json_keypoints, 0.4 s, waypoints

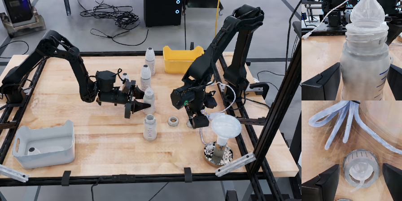R -135 -267 18, 1 -2 -100, -98 -18 0, 48. L -57 -96 59, -11 -99 -10, -99 11 1, 46. Camera -873 -73 813, 74 -3 -68, -3 -100 1
{"right": {"points": [-135.8, -264.7, 137.9, -101.7, -260.6, 18.0, -168.4, -272.5, 17.8]}, "left": {"points": [-43.9, 22.7, 71.1, -89.5, -92.5, 59.1, -23.7, -99.4, 58.3]}}

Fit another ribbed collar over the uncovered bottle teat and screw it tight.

{"right": {"points": [-135.5, -266.0, 137.9, -125.0, -265.6, 17.9, -144.7, -269.3, 17.8]}, "left": {"points": [-44.1, 22.6, 71.2, -66.8, -95.0, 58.9, -46.7, -97.1, 58.7]}}
